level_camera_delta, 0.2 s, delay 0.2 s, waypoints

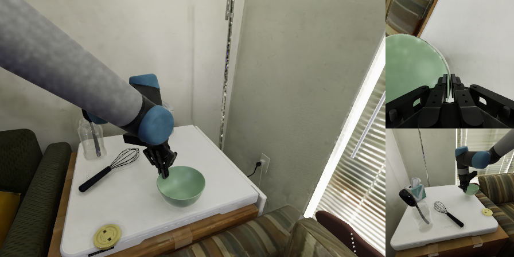R -74 402 481, 18 97 -14, -82 23 53, 6. Camera 492, 2 45 89, 100 -5 0

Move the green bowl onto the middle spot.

R502489502501500499494
